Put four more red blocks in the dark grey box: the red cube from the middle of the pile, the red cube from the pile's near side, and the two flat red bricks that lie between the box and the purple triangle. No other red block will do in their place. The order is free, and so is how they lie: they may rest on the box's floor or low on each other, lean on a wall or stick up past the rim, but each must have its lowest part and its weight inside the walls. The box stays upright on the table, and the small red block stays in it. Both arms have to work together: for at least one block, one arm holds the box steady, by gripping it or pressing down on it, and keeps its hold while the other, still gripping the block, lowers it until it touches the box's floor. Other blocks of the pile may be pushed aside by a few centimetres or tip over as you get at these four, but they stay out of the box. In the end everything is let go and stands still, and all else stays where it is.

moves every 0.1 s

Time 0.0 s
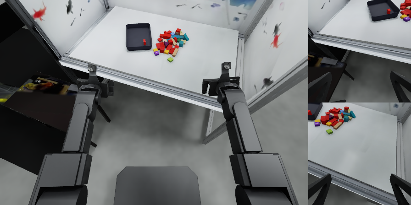C561 R570626353506552585599488500099e578606235 L435629352490552585599515503099e431606234

B505501501
B510502501
B514503502
B518503502
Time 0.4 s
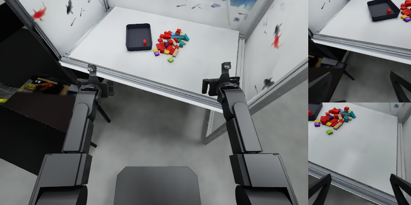C560 R571630354506552585599488500099e580610236 L436633353490552585599515503099e433610235

B519504502
B520504502
B520504502
B520504502
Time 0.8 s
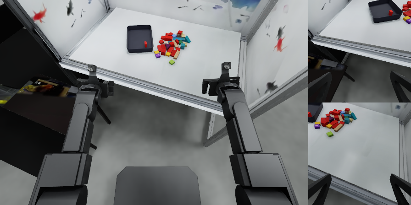C561 R567628354507552585599488500099e575607236 L433631354490552585599515502099e428607236

B520504502
B520505502
B520505502
B519505502
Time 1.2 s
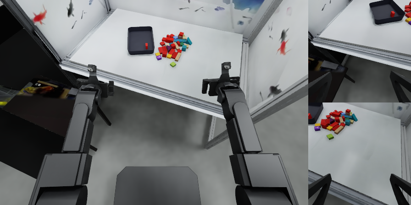C561 R567626352506552585599488500099e575606234 L432629351490552585599515503099e429605233

B519505502
B519504502
B520504502
B520504502
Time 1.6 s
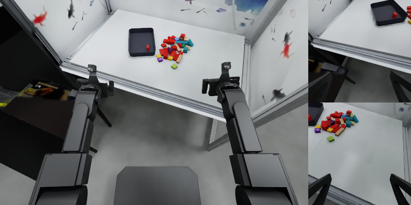C561 R575628351506552585599488500099e584608233 L440632350490552585599515503099e437608232

B520504502
B520504502
B520504502
B520505502
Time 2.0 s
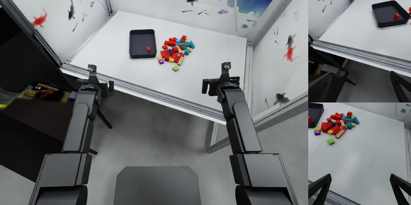C561 R573627352507552585599488500099e581607234 L438631352490552585599515502099e434607234

B520505502
B520505502
B519504502
B519504502
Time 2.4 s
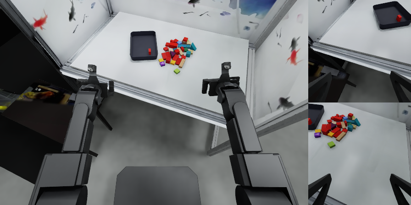C561 R569628353506552585599488500099e577607235 L434631352490552585599515503099e431607234

B519504502
B519504501
B520504502
B520505502
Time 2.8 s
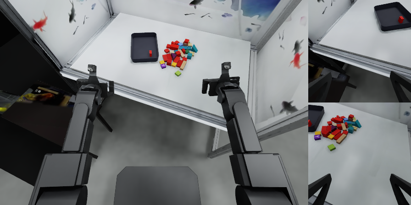C560 R570628353506552585599488500099e578607235 L435631353490552585599515503099e432607234

B520505502
B520505502
B520504502
B520504502
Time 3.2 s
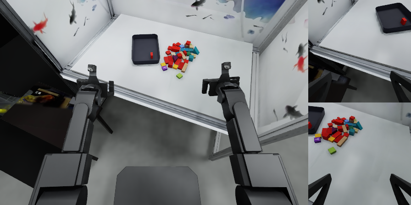C561 R572633350506552585599488500099e581613232 L438636349490552585599515503099e434613231

B520504502
B520504502
B519504502
B519505502
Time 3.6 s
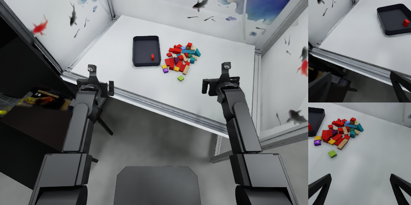C561 R569628349507552585599488499099e576608231 L434631349490552585599515502099e429608231

B519505502
B519505502
B520504502
B520504502
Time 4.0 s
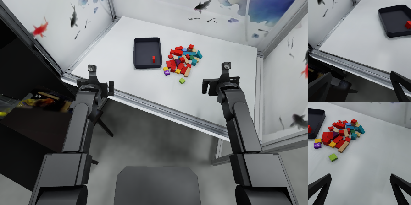C561 R572627351506552585599488500099e580607233 L437630350490552585599515503099e433607232

B520504502
B520504502
B520504502
B520504502
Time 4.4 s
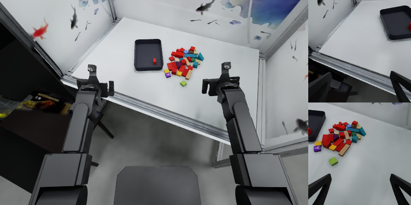C561 R567628353506552585599488500099e576608235 L432631352490552585599515503099e429608233

B520504502
B520505502
B519505502
B519505502
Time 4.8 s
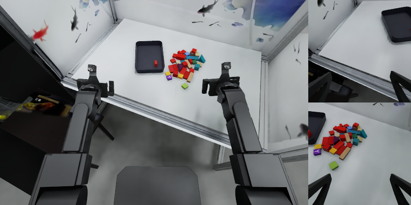C561 R571623351506552585599488500099e579602233 L436626350490552585599515503099e432602232

B519504502
B520504502
B520504502
B520504502
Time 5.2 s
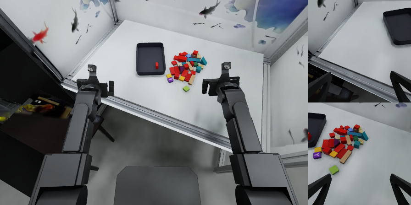C561 R572626352507552585599488499099e579606234 L437630353491552585599515502099e432606235

B520505502
B520505502
B520505502
B520504502
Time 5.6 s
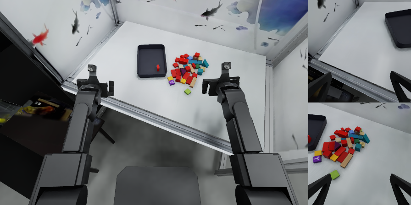C560 R572626354507552585599488499099e580606236 L438629355490552585599515502099e433606236

B520504502
B519504502
B519504502
B519504502
